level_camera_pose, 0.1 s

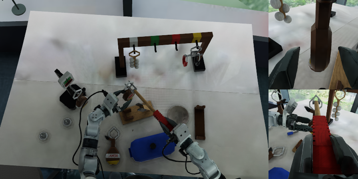R 121 921 231, -65 16 75, 75 -1 66, 22. L -31 1035 375, 74 19 65, 66 -1 -75, 55. Camera 1132, 1 93 37, 100 -1 0
R530730308435516575575499566022 L492759344574519565566499425055

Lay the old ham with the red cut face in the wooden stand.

R530730308435517575575499566000 L494759345574519565566499425054
